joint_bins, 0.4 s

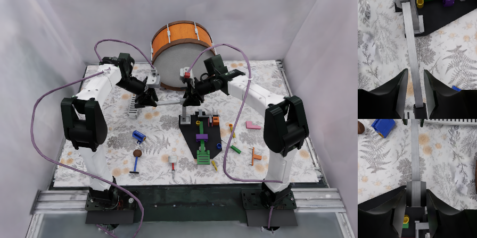R joints 27 113 91 -29 -50 -43, 378 12 159, 1 86 -51, 100 -2 0, 28. L joints -9 115 101 -72 53 85, 375 136 157, -7 -79 -60, -99 11 -2, 24. Camera -126 23 853, 51 2 -86, 0 -100 -2

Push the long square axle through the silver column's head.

128 128 128 128 128 128 0 129 128 127 128 128 129 45
